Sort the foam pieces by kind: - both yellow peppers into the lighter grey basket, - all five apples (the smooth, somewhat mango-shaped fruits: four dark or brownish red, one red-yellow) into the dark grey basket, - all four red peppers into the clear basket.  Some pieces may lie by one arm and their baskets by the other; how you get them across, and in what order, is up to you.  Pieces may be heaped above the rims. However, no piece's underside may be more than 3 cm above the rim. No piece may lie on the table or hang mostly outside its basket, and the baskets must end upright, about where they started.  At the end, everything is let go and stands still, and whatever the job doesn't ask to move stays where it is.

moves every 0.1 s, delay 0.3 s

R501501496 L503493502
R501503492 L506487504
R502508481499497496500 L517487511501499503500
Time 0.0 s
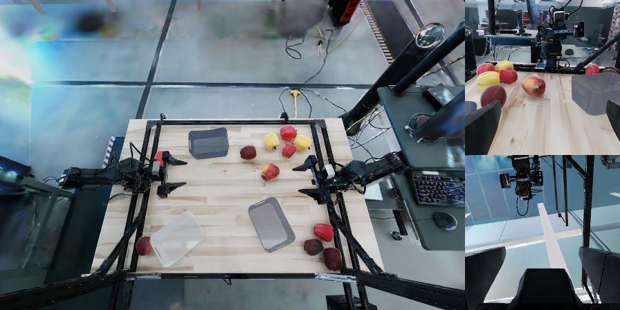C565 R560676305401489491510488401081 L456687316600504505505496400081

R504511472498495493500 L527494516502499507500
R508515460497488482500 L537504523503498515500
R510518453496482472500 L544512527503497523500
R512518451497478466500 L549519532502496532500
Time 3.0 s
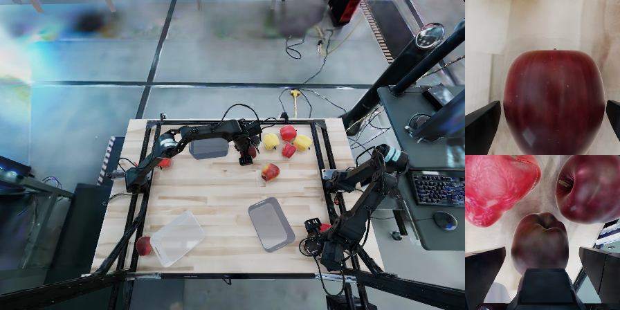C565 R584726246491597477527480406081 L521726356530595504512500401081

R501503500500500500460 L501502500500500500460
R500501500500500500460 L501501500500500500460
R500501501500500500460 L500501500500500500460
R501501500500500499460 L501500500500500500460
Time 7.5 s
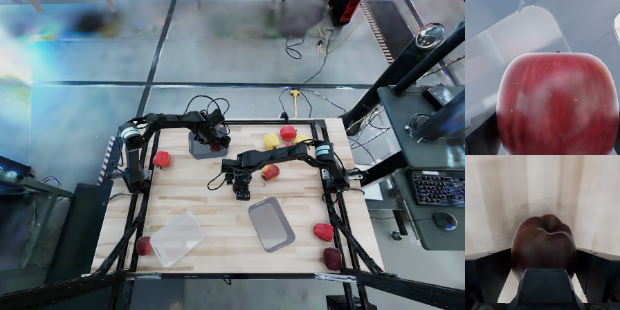C565 R509729311486597480502480402060 L483727365531595498587471461068

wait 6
R500499500500500500522 L500500500499499500514
R500499500500500501522 L500500500499499500511
R501489500500499501519 L499491501500500500509
R502480503 L496483501
R515471510501498500500 L493469501
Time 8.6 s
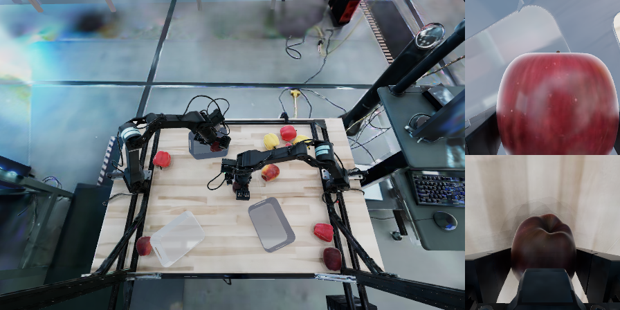C565 R509729311486597480502480402077 L483727364531595498587470462077

R528470516502497500500 L491458502
R546478525504491502500 L496452492502506501500
R558487529506486503500 L501451482504513502500
R564495532508481502500 L513467463507525504500
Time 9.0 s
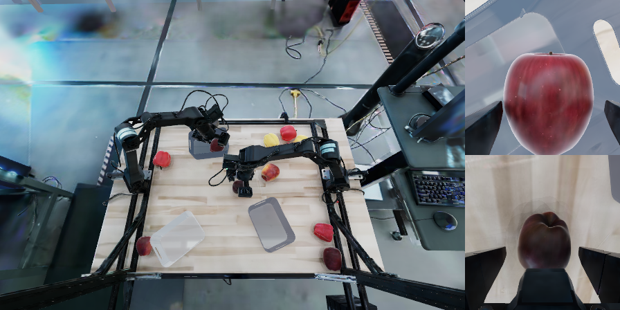C565 R516718316486597481506482402080 L481713365531595498587471461078

R563497534508479502500 L523483450509533505500
R561498539508478501500 L530501442510538505500
R558497541507478501500 L532511442510540505500
R555496547506478500500 L533515443511541505500
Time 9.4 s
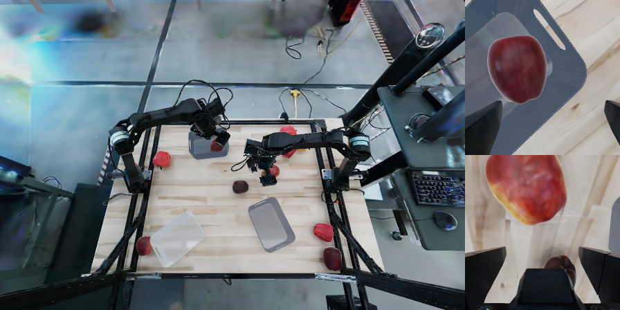C565 R538715327486598486529491405080 L485702353526596497573478435078

R552496549505477500500 L533515443511541505500
R547495550504481500500 L531514444509533504500
R544496549503486500500 L530514446507526503500
R532496538502493500500 L523510460504514501500
